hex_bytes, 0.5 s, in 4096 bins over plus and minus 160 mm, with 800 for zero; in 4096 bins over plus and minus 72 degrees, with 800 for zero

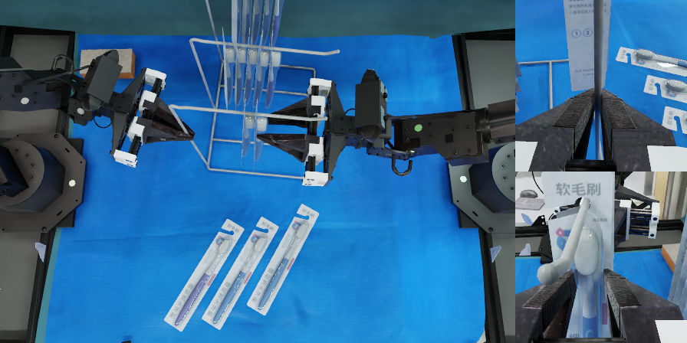R 17 531 194, -100 2 8, 8 1 100, 19. L -107 589 206, 93 26 -26, -26 -2 -97, 2. Camera 768, 1 97 24, 100 -1 0

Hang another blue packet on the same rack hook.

7F880D78C8007FD8077C1800800800800800800FFF
